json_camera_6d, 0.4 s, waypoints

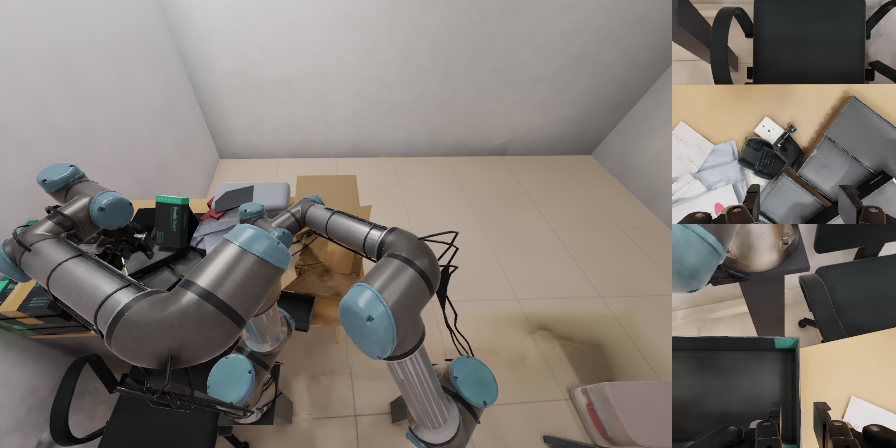R -273 230 929, -8 87 48, -98 -14 10, 28. L -595 96 800, -2 64 77, -100 2 -4, 63. Camera 987, 1 -64 -77
{"right": {"position": [-0.273, 0.230, 0.929], "rotation": [-0.160, 0.465, -0.871, -0.984, -0.144, 0.104], "gripper": 0.028}, "left": {"position": [-0.595, 0.096, 0.800], "rotation": [0.036, 0.768, -0.639, -0.999, 0.018, -0.036], "gripper": 0.063}}

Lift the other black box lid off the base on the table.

{"right": {"position": [-0.277, 0.248, 0.939], "rotation": [-0.160, 0.462, -0.872, -0.984, -0.142, 0.105], "gripper": 0.028}, "left": {"position": [-0.595, 0.096, 0.800], "rotation": [0.036, 0.768, -0.639, -0.999, 0.018, -0.036], "gripper": 0.063}}
